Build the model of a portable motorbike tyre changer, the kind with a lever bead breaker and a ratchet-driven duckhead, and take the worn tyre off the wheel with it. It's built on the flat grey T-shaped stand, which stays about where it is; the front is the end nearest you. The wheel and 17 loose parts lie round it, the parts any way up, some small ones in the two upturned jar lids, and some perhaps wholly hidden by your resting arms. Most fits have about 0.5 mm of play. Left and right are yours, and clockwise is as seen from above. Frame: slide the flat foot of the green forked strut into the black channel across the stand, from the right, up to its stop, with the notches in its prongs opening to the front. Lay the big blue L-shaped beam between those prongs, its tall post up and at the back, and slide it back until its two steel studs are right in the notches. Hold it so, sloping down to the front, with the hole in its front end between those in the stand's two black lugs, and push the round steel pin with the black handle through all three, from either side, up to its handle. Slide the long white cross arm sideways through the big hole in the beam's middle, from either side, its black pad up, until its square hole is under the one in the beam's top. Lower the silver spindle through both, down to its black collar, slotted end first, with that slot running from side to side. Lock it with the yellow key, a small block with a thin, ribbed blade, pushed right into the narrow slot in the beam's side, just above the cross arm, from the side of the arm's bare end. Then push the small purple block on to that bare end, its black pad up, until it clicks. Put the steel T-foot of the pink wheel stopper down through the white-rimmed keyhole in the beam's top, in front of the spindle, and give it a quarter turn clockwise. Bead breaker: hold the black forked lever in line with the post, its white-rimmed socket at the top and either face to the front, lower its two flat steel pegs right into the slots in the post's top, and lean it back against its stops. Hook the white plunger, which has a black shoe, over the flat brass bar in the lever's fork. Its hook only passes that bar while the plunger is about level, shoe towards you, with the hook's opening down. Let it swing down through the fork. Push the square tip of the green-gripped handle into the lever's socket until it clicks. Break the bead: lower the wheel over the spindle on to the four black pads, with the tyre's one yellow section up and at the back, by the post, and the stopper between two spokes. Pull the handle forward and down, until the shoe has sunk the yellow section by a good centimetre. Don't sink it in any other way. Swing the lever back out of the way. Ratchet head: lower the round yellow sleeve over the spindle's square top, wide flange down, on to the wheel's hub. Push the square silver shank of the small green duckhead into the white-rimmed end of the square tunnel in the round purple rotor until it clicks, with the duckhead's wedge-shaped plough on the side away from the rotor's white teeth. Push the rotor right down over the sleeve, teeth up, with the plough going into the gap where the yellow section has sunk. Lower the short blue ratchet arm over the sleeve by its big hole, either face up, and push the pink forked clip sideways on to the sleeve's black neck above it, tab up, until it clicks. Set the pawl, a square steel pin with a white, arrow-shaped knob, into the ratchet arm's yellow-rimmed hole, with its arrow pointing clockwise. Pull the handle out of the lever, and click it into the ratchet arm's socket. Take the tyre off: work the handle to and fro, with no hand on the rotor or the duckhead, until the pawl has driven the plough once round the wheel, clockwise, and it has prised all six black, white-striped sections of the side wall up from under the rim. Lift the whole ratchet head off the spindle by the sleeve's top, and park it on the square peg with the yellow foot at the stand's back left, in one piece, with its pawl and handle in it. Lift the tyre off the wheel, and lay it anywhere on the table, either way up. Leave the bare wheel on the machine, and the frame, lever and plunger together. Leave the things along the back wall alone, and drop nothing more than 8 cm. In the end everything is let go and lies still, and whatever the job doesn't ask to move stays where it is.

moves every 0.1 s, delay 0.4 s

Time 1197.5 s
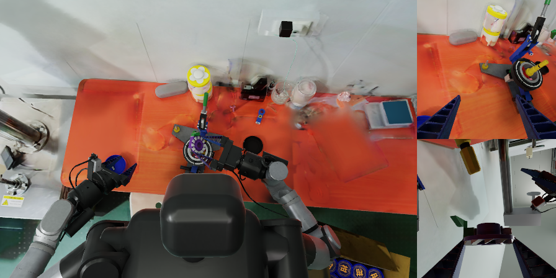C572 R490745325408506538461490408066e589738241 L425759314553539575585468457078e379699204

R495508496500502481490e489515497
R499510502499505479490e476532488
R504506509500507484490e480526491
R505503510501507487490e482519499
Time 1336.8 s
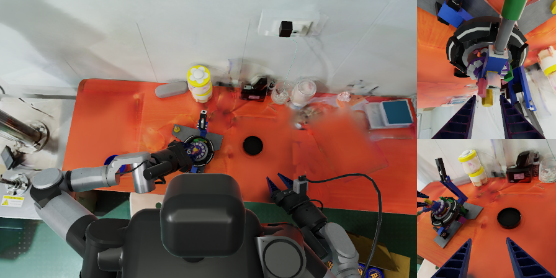C572 R560759300457539581590529533050e595687191 L487770327550575544448485584035e387711278

hold
hold
L500500500500500499465
L500500500500500499465
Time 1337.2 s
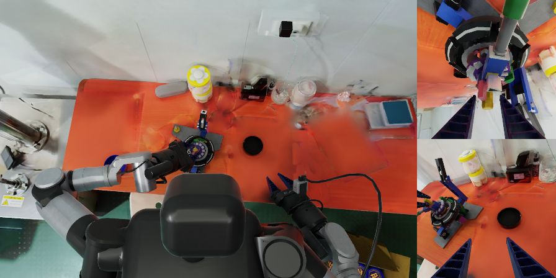C572 R560759300457539581590529533050e595687191 L488771327550575544449485584035e387712278

L499501500500500500478
L499501500500500500487
L499500500500500500487
L499500500500500500487
hold
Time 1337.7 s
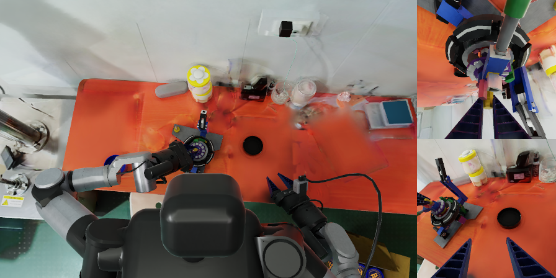C572 R560759300457539581590529533050e595687191 L488771327551574544449485585014e387712278

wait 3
L500498499
L500496499
L500494498
L501494499
L501494499
L501493498
L501492498
L502494499
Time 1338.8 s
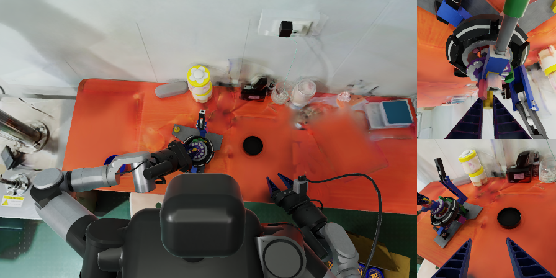C572 R560759300457539581590529533050e595687191 L487770327550575544448485584014e386711278

L502494499
L502493498
L502491498
L502493499
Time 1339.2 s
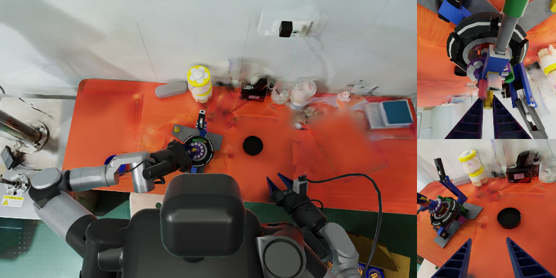C572 R560759300457539581590529533050e595687191 L487768326550575544448485584014e386710278

L502493499
L502493499
L502492498
L502494499
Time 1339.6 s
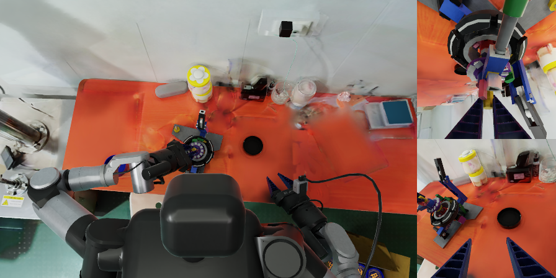C572 R560759300457539581590529533050e595687191 L487766326550575544448485584014e386709278

L502493499
L502492499
L502491498
L502494499
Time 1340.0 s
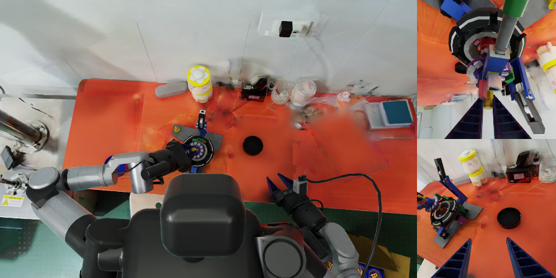C572 R560759300457539581590529533050e595687191 L487765326550575544448485584014e385708278

L502494499
L501493499
L501491498
L502494499
